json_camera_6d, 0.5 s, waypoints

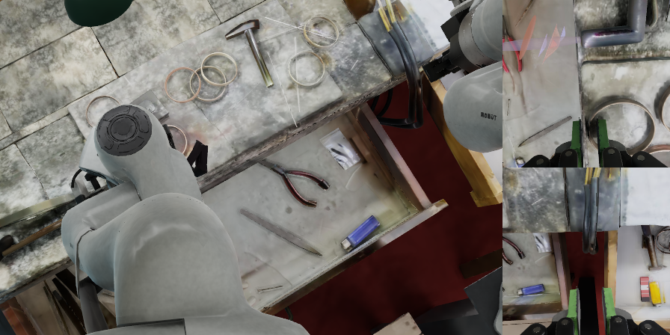R 300 -158 1214, -9 8 99, 87 -48 11, 24. L -148 42 1285, 1 26 97, -49 -84 23, 15. Camera 1275, 0 -23 -97
{"right": {"position": [0.300, -0.158, 1.214], "rotation": [-0.486, -0.874, 0.024, 0.870, -0.481, 0.113], "gripper": 0.024}, "left": {"position": [-0.148, 0.042, 1.285], "rotation": [-0.870, 0.478, -0.119, -0.492, -0.840, 0.230], "gripper": 0.015}}

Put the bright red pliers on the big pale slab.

{"right": {"position": [0.300, -0.158, 1.214], "rotation": [-0.487, -0.873, 0.023, 0.869, -0.482, 0.113], "gripper": 0.024}, "left": {"position": [-0.134, 0.081, 1.257], "rotation": [-0.853, 0.506, -0.127, -0.522, -0.829, 0.202], "gripper": 0.016}}
